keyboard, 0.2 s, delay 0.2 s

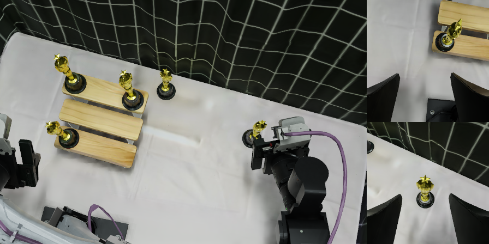R 185 893 194, -18 39 90, 98 0 20, 65. L -335 849 146, 9 67 74, 99 -2 -10, 70. Camera 1057, 0 97 24, 100 0 0

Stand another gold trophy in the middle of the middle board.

R> a3 f17 w12 L> x1
